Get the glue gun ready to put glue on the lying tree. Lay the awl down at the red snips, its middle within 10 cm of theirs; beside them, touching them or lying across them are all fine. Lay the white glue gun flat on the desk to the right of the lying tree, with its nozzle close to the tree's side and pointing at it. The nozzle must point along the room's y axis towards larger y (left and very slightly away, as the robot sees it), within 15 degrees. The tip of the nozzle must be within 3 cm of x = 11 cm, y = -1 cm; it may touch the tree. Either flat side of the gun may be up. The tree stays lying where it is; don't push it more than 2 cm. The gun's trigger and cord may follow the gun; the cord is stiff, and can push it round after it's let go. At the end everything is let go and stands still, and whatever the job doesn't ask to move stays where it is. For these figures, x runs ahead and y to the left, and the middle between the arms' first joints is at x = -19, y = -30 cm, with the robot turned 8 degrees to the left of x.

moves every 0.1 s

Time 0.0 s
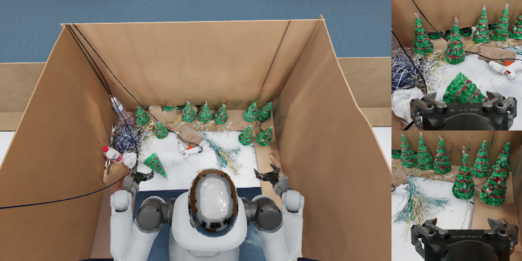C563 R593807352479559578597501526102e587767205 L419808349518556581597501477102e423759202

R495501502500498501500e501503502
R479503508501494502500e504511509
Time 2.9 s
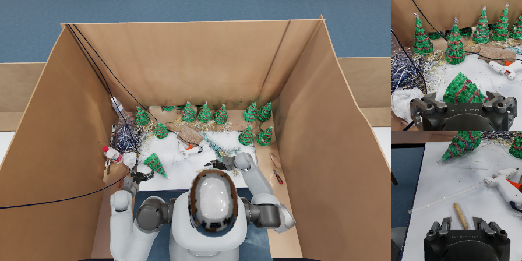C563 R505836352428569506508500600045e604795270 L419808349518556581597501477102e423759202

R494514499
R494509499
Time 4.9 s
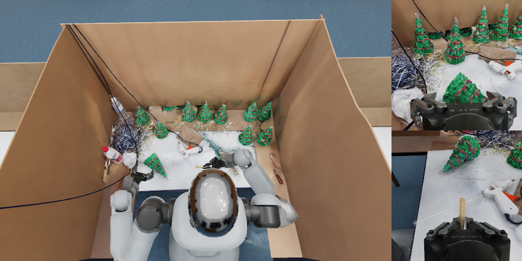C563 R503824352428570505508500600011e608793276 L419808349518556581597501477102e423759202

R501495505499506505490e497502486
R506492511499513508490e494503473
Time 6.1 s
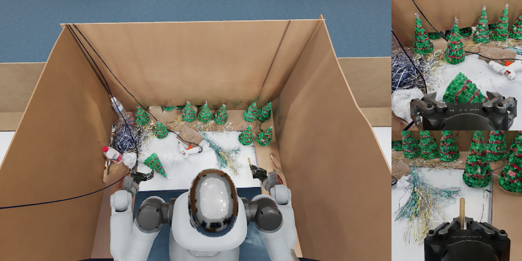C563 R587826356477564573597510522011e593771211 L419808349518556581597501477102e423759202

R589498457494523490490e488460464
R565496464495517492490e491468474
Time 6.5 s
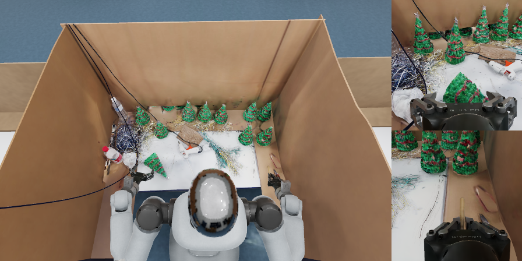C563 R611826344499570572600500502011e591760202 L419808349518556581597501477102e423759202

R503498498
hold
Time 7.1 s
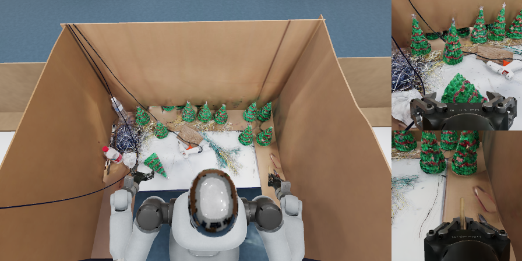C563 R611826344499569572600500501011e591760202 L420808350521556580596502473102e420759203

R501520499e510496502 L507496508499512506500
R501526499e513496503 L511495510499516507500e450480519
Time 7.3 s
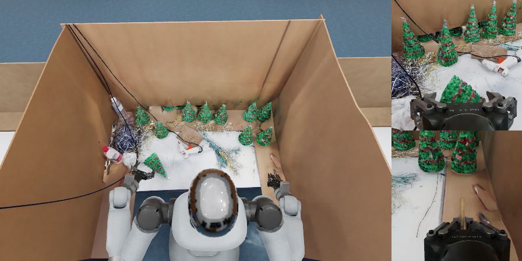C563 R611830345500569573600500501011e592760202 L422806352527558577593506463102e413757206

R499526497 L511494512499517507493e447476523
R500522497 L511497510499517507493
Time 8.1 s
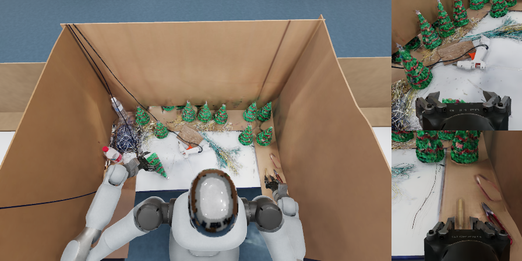C563 R611837344499569572600501501031e596759203 L433803361548568556560521423089e379742233

R501495500 L510498512500516507495
R500490499 L512499511500517507500
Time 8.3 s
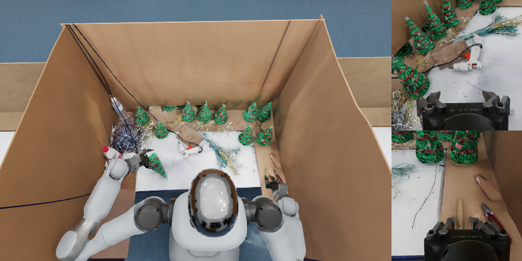C563 R611836344499569572600501501031e596758203 L436802364551570550549523416087e374738242

R500478505502500499500e508489498 L511499511499517507494e479475546
R500470510505500500500e509488498 L511499511499517507500e481473548
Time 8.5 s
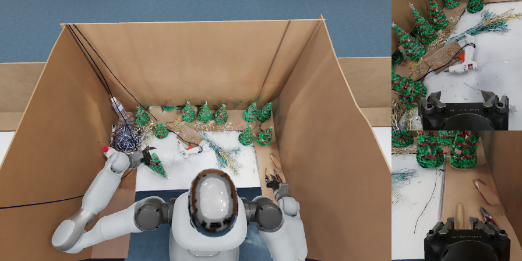C563 R611831345499567574600501500031e597756202 L439802366553573542536525410084e370733251

R499467517508499500500 L509500511499516507494
R500469520510499499500 L508501510499514507500
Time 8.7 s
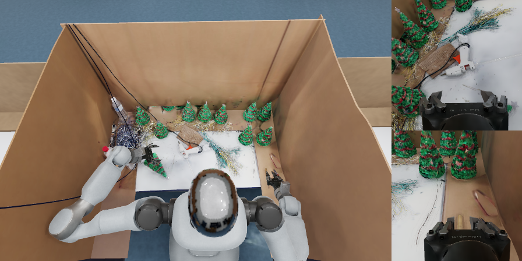C563 R611825349499563578600501501031e598755202 L441801368554576536525526407081e368728260

R500476518508499500500 L506502508499510505500
R500476517508500500500 L507503507499511504500
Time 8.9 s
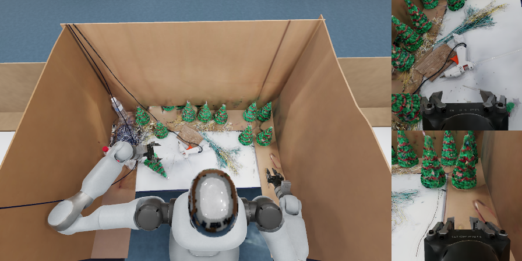C563 R611820352498558581600501501031e597757203 L443802370554578531516527405079e366724267

R500471521510500500500 L508505507499513505500
R500476518509500500500 L506503508499510505500
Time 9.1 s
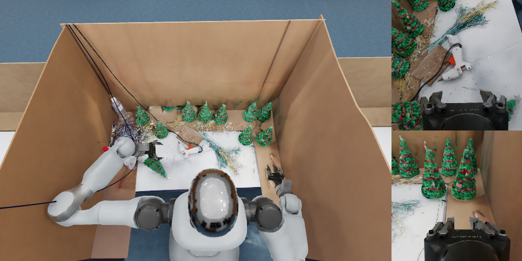C563 R611814356498552585600501501031e597758203 L444802372554580526507527404079e366719275

R501482513507500500500 L507505508499512505494
R500485511505500500500 L510506509499515506494
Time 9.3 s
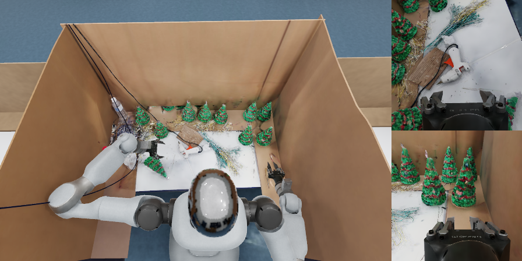C563 R611811359498549587600501501031e596760204 L447803374553582520496526404076e367715283

R500491507503500500500 L510506511499516507493
R500495503 L510506511498517507500
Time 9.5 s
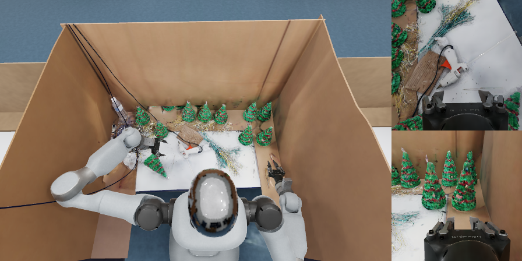C563 R610810360498547588600501501031e596760204 L450804376551585513482525405072e369709293

L510507511498517508495
L510506512499516508500
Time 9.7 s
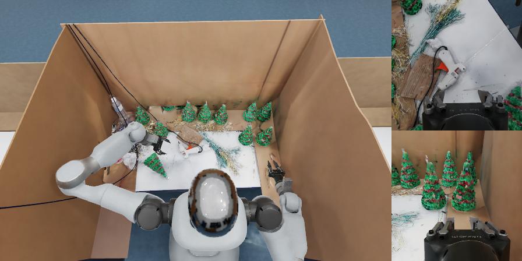C563 R611809360498547588600501501031e596760204 L452805378547588505469522408070e373705303

L510506513500517507495
L510506513500517507500
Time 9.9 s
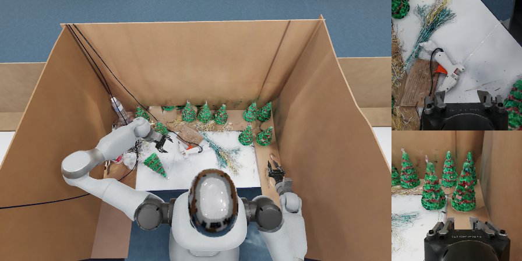C563 R611809360498547588600501501031e596760204 L455806380543590499456520412067e377701312

L510508513499516507500
L511509514499517507500
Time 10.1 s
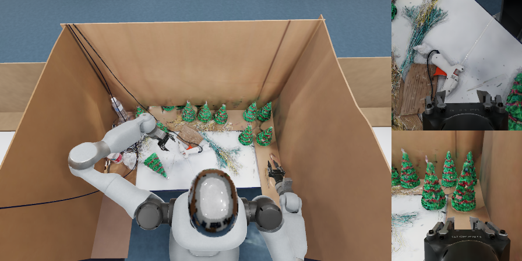C563 R611809360498547588600501501031e596760204 L458808382538592493445517419066e383699320

L510511514499517508500
L511511514500516508500
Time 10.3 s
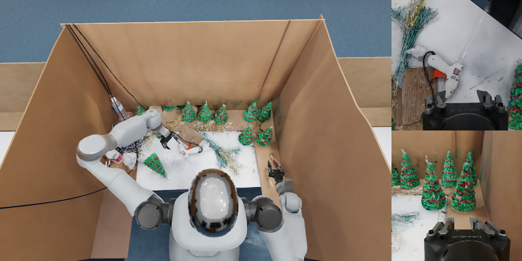C563 R611809360498547588600501501031e596760204 L460810385532594488434513426066e389698328

L511511514500516507500
L510510512499515506500
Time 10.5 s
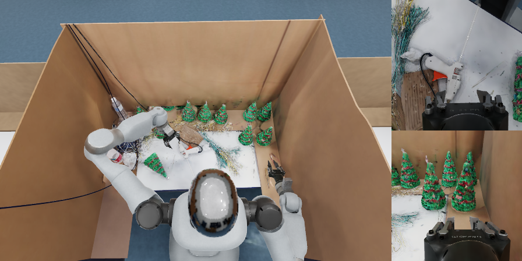C563 R611809360498547588600501501031e596760204 L463812387525595484425509435066e395697334

L506507509499510504500
L504505508500508503500
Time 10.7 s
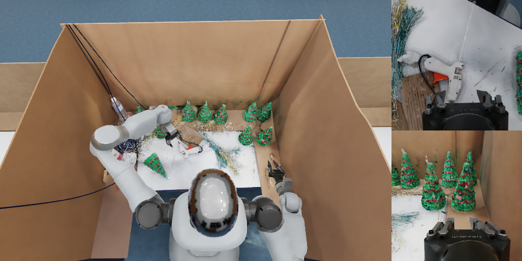C563 R611809360498547588600501501031e596760204 L464814389522596482420507440066e400697339

L504506507500508504500
L506505506500507503500
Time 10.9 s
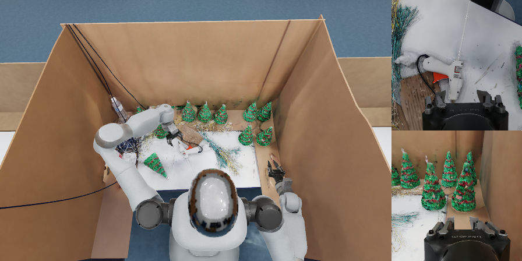C563 R611809360498547588600501501031e596760204 L466815390518596481417505445066e403697341

L505504506500506502500
L502503505500505502500
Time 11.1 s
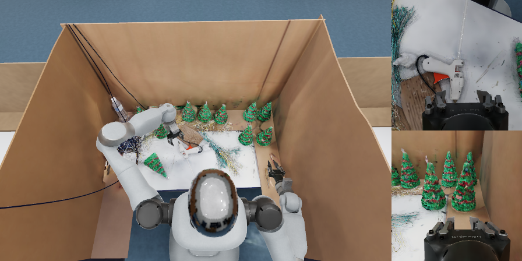C563 R611809360498547588600501501031e596760204 L466816391516597480414503448066e405698343

L504503504500505502500
L504503504500505502500
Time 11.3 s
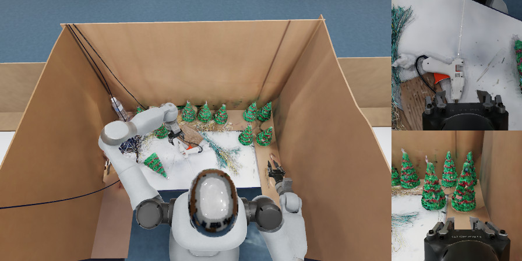C563 R611809360498547588600501501031e596760204 L467816391514597479413502452066e407698344

L504503504500505502500
L502502504500503502500
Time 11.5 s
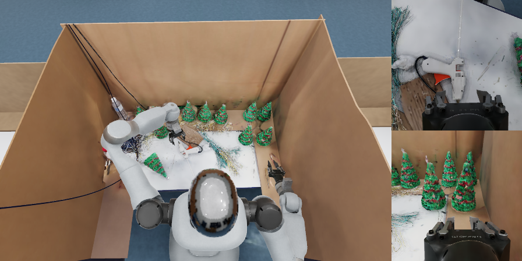C563 R611809360498547588600501501031e596760204 L468817392512597479411501454066e409698345

L501501502
hold
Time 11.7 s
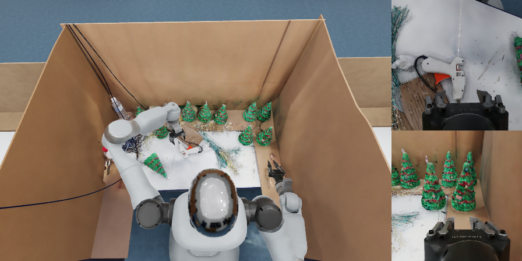C563 R611809360498547588600501501031e596760204 L468817392511597479411500455066e410698346

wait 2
L502508499
L503516497
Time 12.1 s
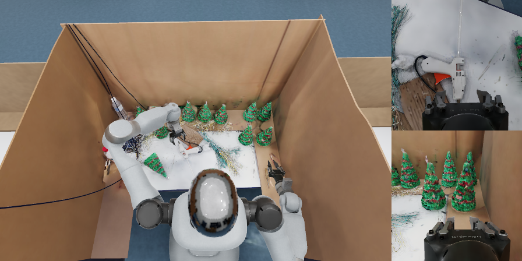C563 R611809360498547588600501501031e596760204 L468819392511597479411500455066e410699347

L505527494499499500493
L506533492499498500493
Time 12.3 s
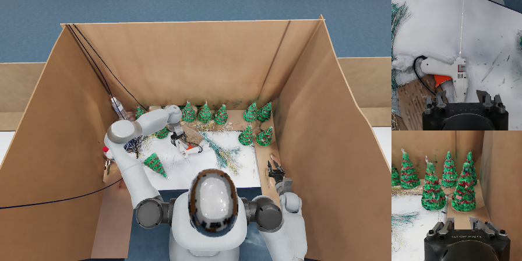C563 R611809360498547588600501501031e596760204 L470825391512597479411501454063e411702348

L503528493499498500495
L502524494
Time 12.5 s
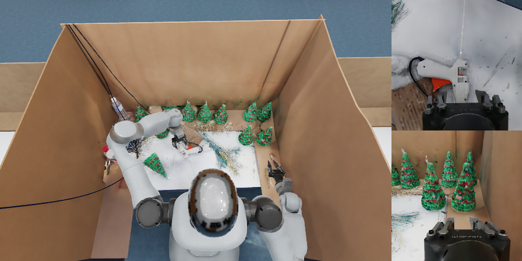C563 R611809360498547588600501501031e596760204 L471830390512597478412500453060e412705349

L502523497
L501518496
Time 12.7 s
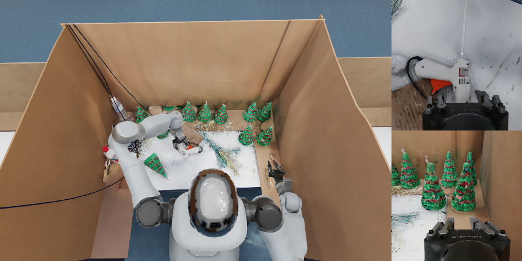C563 R611809360498547588600501501031e596760204 L471835389512597478412500453060e413707350

L499512498
L500510499
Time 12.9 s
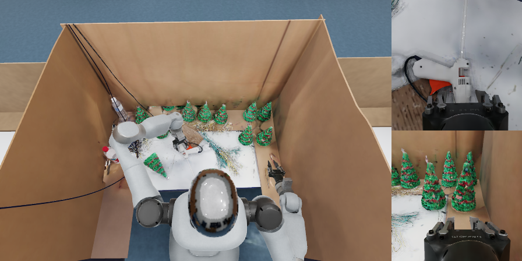C563 R611809360498547588600501501031e596760204 L471837388512597478412501453060e413709350

L500507498500500501460
L499503499500500501460
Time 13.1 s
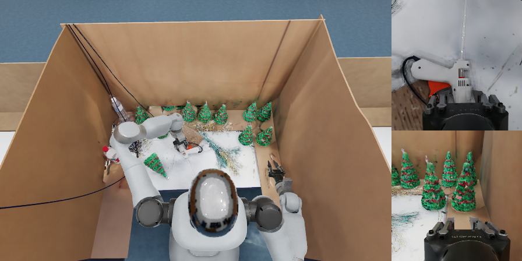C563 R611809360498547588600501501031e596760204 L472838388512597478412500453043e414709350

L499500501500500500460
L499500501500500500464
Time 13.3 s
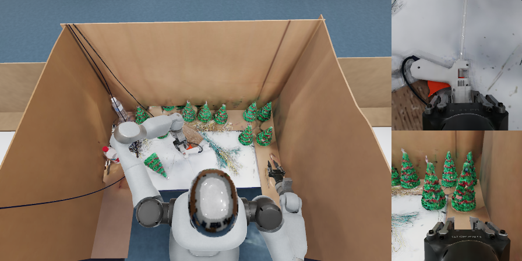C563 R611809360498547588600501501031e596760204 L472838388511597478412500453038e414709350

L499500501500500500464
L499500500500500500464
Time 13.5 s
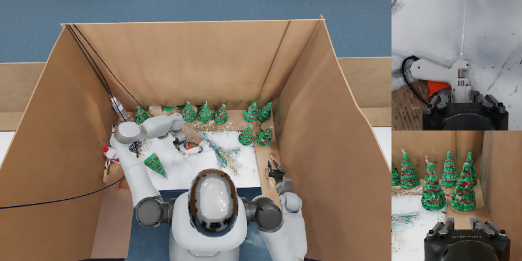C563 R611809360498547588600501501031e596760204 L471838388511597478412500453038e414709350

L499493500
L499486500
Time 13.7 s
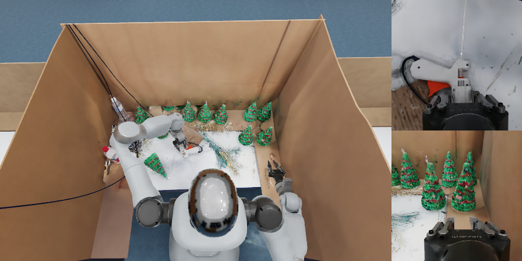C563 R611809360498547588600501501031e596760204 L471836388511597478412499453038e414708350

L500482501
L502481500
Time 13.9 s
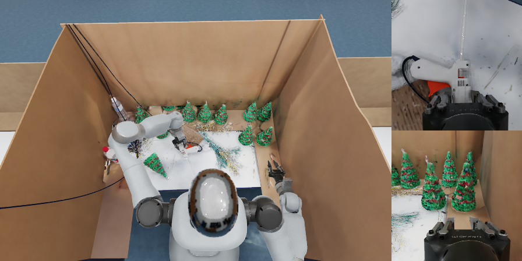C563 R611809360498547588600501501031e596760204 L471833388511597478412499453038e413707349

L503488500
L502495501
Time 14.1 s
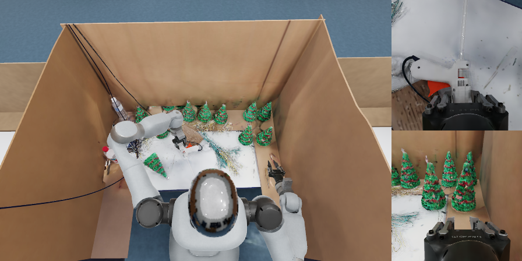C563 R611809360498547588600501501031e596760204 L471831388511597478412500453038e412705349

hold
hold
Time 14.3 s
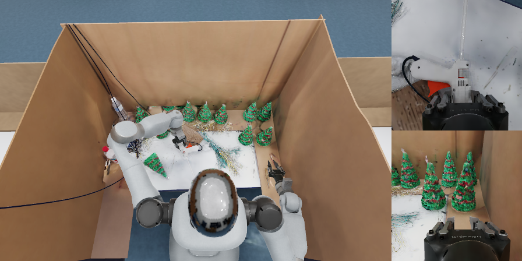C563 R611809360498547588600501501031e596760204 L471831388511597478412500453038e412705349

L500499495500495500490
L499499490500491500490
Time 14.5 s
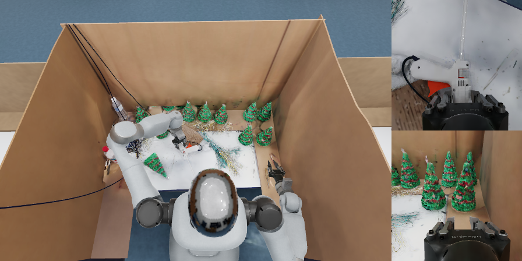C563 R611809360498547588600501501031e596760204 L471831387512597479414499449038e411705348

L498500482500487499490
L497500476500483499490
